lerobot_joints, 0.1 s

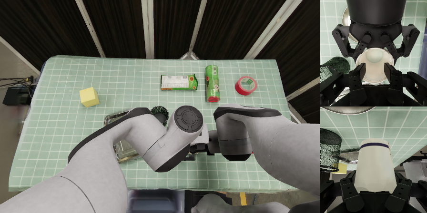R joints 26 -2 -25 -168 81 118 -29, 260 -61 123, -5 87 -48, -100 -6 0, 62. L joints -21 -12 -31 -153 -10 142 -1, 261 -65 171, 0 0 -100, -100 -6 0, 38. Camera 138 -2 876, 36 1 -93, 6 -100 1
{"right_j1.pos": 25.8, "right_j2.pos": -1.7, "right_j3.pos": -24.5, "right_j4.pos": -167.6, "right_j5.pos": 80.5, "right_j6.pos": 118.1, "right_j7.pos": -29.4, "right_grip.pos": 73, "left_j1.pos": -20.9, "left_j2.pos": -12.2, "left_j3.pos": -30.6, "left_j4.pos": -153.0, "left_j5.pos": -10.1, "left_j6.pos": 141.7, "left_j7.pos": -1.3, "left_grip.pos": 45}

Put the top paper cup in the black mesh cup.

{"right_j1.pos": 25.8, "right_j2.pos": -1.7, "right_j3.pos": -24.5, "right_j4.pos": -167.6, "right_j5.pos": 80.5, "right_j6.pos": 118.1, "right_j7.pos": -29.4, "right_grip.pos": 73, "left_j1.pos": -21.2, "left_j2.pos": -14.0, "left_j3.pos": -30.4, "left_j4.pos": -152.4, "left_j5.pos": -11.1, "left_j6.pos": 139.6, "left_j7.pos": -0.7, "left_grip.pos": 45}
